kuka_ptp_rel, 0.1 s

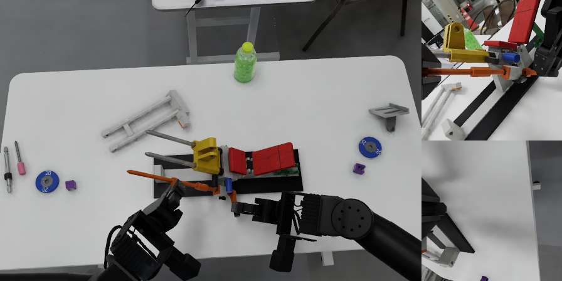R joints -26 -48 58 -98 66 -27 19, 379 -60 63, 29 68 -68, 1 70 71, 15. L joints -60 56 -114 -133 -69 50 -39, 405 87 187, 76 -35 -55, -19 69 -70, 10. Camera 154 25 1107, 37 -2 -93, -6 -100 0

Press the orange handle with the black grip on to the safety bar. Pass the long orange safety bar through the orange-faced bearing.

R: GRIP(0.0)
L: PTP_REL {A1 0.28, A2 -0.62, A3 -0.08, A4 0.39, A5 -0.24, A6 0.33, A7 -0.20}
L: GRIP(0.0)
